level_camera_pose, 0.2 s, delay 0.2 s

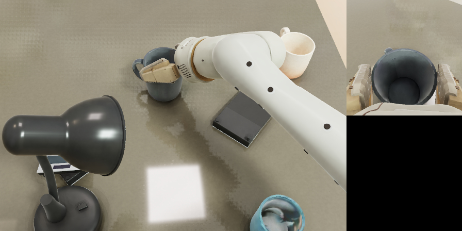R -26 576 578, -59 58 57, 70 0 72, 102. Camera 671, 0 81 59, 100 0 0
R493644394441558557570500572102

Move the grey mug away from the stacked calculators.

R494645395442557558571500571132
